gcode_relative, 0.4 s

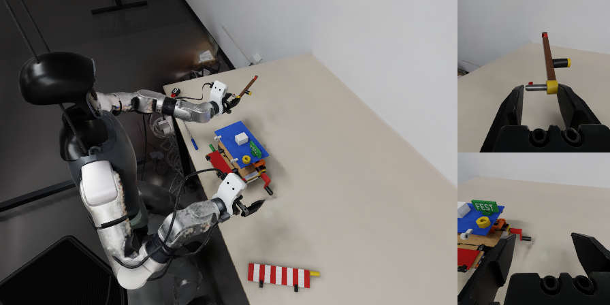R 331 -216 163, 93 22 -29, 23 -97 2, 67. L 471 201 125, 89 41 -20, 42 -91 1, 37. Camera 117 -545 792, 26 58 -77, 92 -40 0

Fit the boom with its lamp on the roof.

T1 G91 G1 X0.0 Y0.0 Z0.0 A0.0 B0.0 C0.0 S68.1
T2 G91 G1 X7.3 Y-44.1 Z36.7 A8.1 B-6.1 C-13.6 S0.0
